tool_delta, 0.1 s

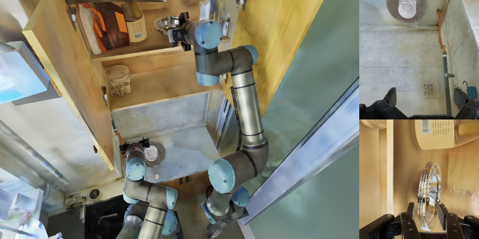R 3 362 800, -28 36 89, -11 -93 34, 40. L -241 831 555, -25 54 80, -95 0 -30, 88. Camera 1470, 0 76 65, 100 0 0

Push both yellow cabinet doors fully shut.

R500501494 L500500500
